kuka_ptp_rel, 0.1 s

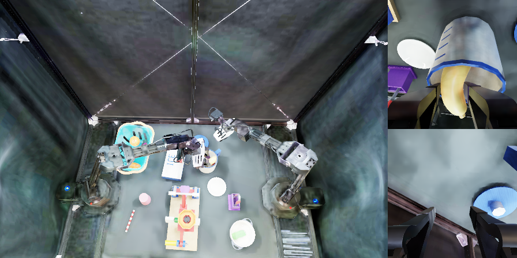R joints -46 11 14 -1 48 5, 319 -156 89, 22 18 -96, -66 75 -1, 48. L joints 23 29 -13 -22 53 -148, 154 -85 116, -13 -48 -87, 99 -3 -13, 28. Camera -229 5 1247, 44 -1 -90, 2 -100 2

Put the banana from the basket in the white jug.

R: PTP_REL {A1 0.04, A2 -0.01, A3 0.06, A4 -0.07, A5 -0.02, A6 0.28}
R: GRIP(48.5)
L: PTP_REL {A1 -0.07, A2 -0.11, A3 0.27, A4 0.18, A5 -0.30, A6 -0.25}
L: GRIP(43.4)
